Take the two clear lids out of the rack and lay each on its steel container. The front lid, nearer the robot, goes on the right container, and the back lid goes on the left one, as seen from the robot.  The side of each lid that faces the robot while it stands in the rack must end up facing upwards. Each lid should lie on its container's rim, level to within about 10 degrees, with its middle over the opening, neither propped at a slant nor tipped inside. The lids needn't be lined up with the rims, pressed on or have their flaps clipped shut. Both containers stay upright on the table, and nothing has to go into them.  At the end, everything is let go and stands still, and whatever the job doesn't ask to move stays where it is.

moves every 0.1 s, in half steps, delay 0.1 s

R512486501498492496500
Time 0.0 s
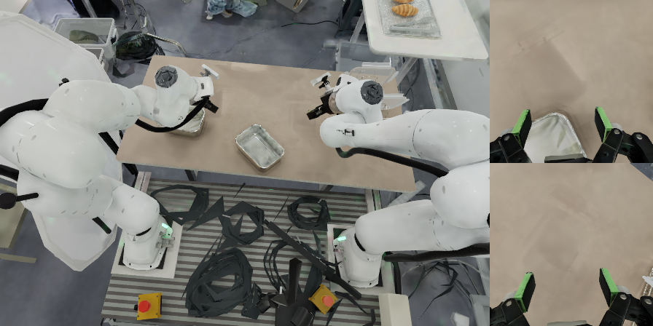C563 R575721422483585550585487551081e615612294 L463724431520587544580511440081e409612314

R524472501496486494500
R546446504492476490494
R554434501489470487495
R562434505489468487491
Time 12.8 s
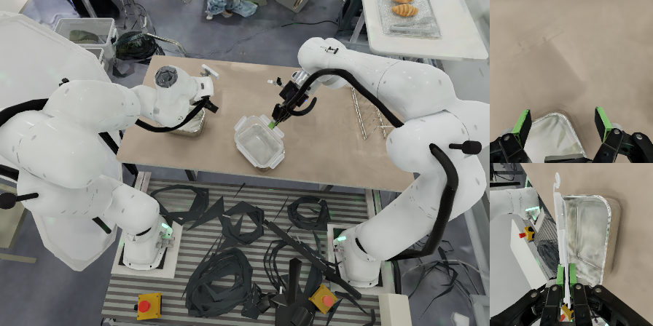C563 R528717395446571455555571545003e602617325 L463724431520587544580511440081e409612314

R519542511521500475497
R514530507515500483497
R510524505511500485497
R510522503511502485497
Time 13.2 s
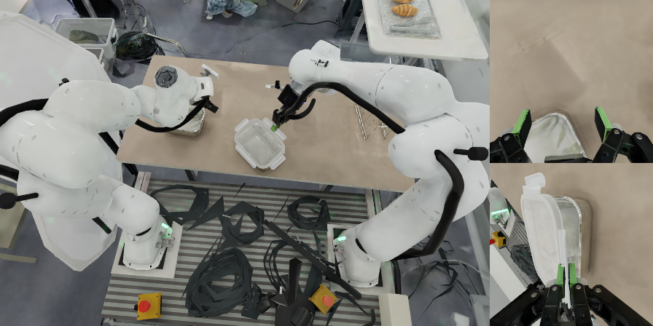C563 R530723398456582463563557552003e602616323 L463724431520587544580511440081e409612314

R508524502511500485497
R506518500509500490497
R508514502508500492497
R506514502508500492497
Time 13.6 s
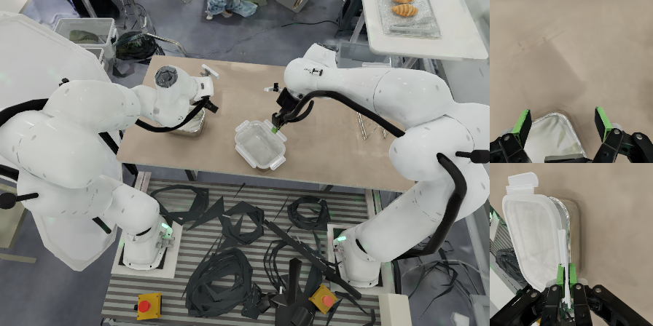C563 R531727398463587469567549556003e601616322 L463724431520587544580511440081e409612314

R502516500508500492497
R504514500508500492497
R504510500504500496514
R502504500502500498514
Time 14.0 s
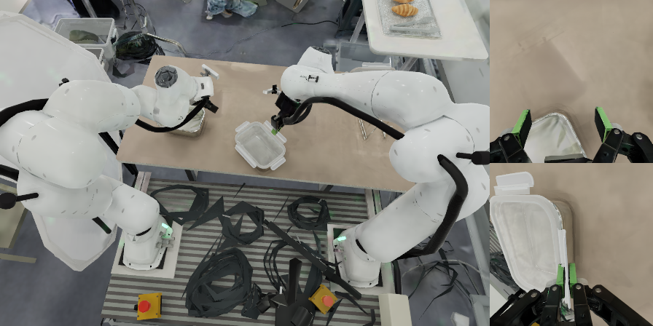C563 R532730398467590472569543558004e601616321 L463724431520587544580511440081e409612314

R502500500500500500513
hold
hold
hold
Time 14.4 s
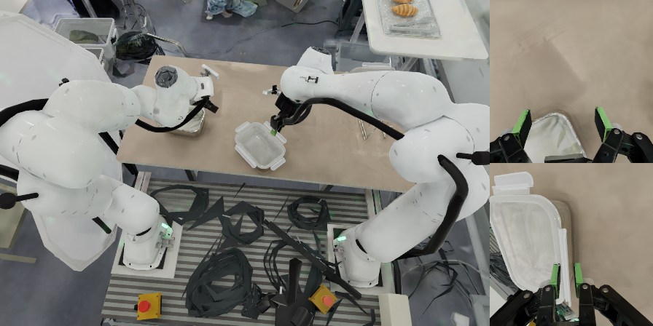C563 R532730398467590472569543558017e601616321 L463724431520587544580511440081e409612314

hold
R506484504
R512468509
R527444519502498500500
R537434522504494498500
R552422531508488500500
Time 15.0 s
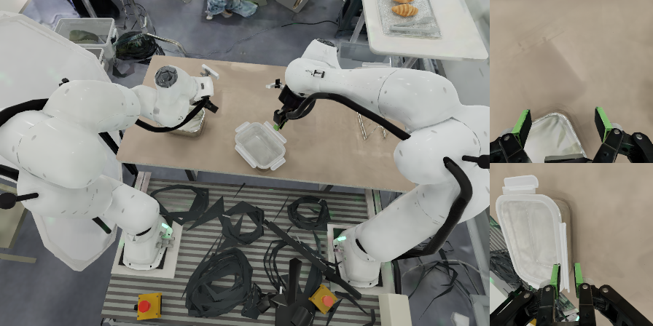C563 R536720402467591473568542560017e604615319 L463724431520587544580511440081e409612314

R560418537510482500500
R572426546512480499508
R575438550512478497508
R567462549510482500509
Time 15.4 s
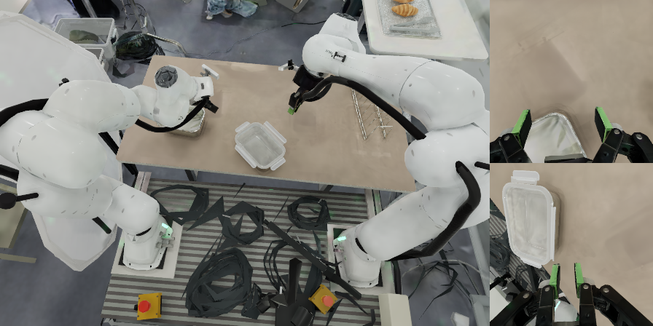C563 R550705411471593477559536572025e608614317 L463724431520587544580511440081e409612314

R558478545506486500500
R554488543506488500500
R535492528504492498500
R535492528504492500500
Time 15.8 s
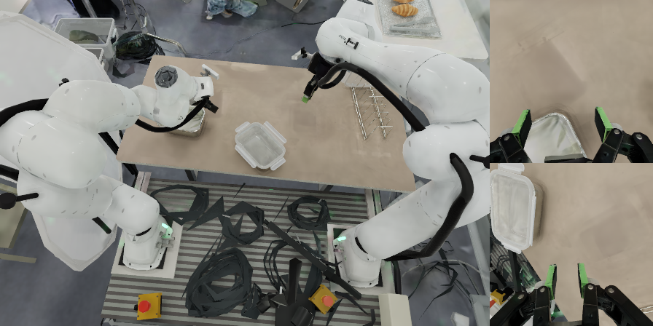C563 R561701419472594479552533578027e608615320 L463724431520587544580511440081e409612314

R544498536506490500500
R561496551506490500500
R540498530504492498500
R531496528504492498506
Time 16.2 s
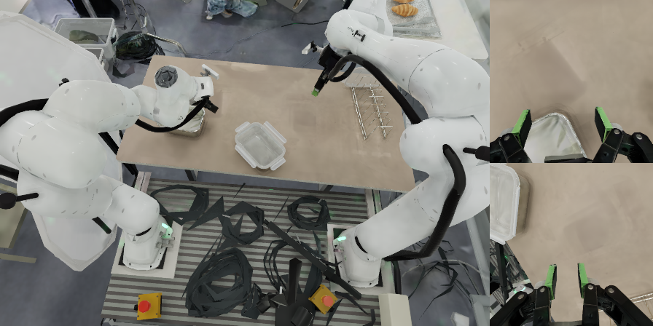C563 R570700427473594481547530583027e608616323 L463724431520587544580511440081e409612314

R542498536506490500506
R563498551508488500500
R540500530504492500500
R529498529504492500500
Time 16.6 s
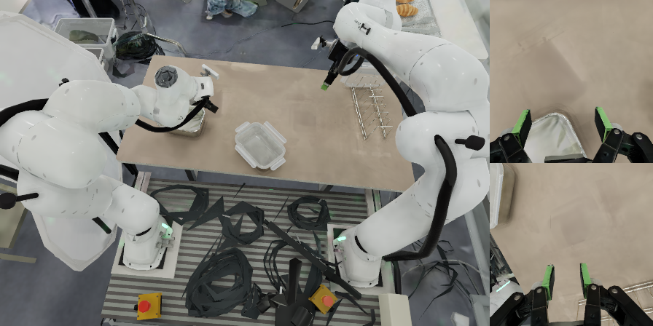C563 R579700434475595483541526587033e608617327 L463724431520587544580511440081e409612314

R542496536506488500500
R563496551506488500500
R538498530502492500500
R530496531504492500505
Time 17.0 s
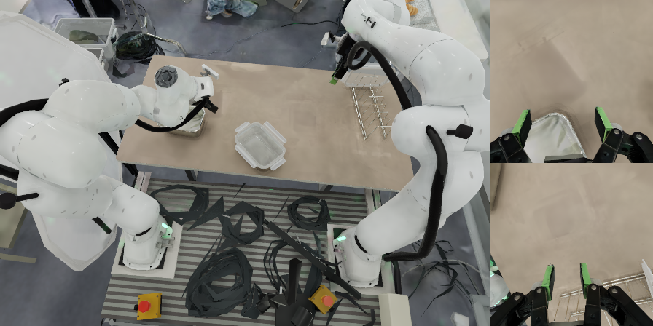C563 R588700441476596485535523591033e609619332 L463724431520587544580511440081e409612314

R542496536506490500505
R563498549508490500505
R538500530504492500500
R530496531504492500500
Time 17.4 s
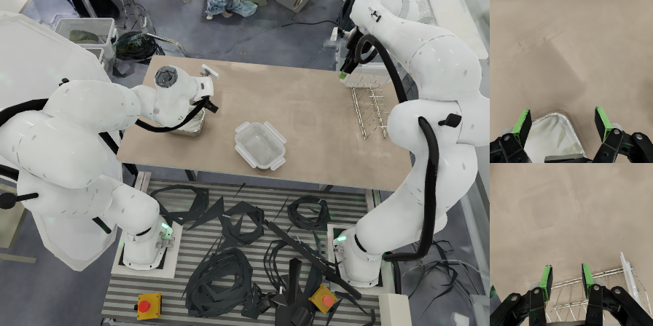C563 R597699449477596487528519594038e609622337 L463724431520587544580511440081e409612314

R542494538506490500500
R563496549508488500500
R538500530504492500500
R531496528504492500505
